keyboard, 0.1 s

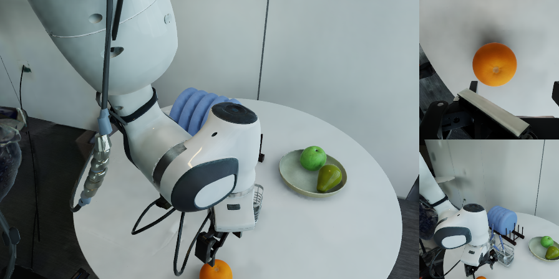R 30 587 394, -3 100 1, 66 1 75, 88. Camera 710, 0 60 80, 100 0 0

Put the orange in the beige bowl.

> a2 f5 s2 q1 x1
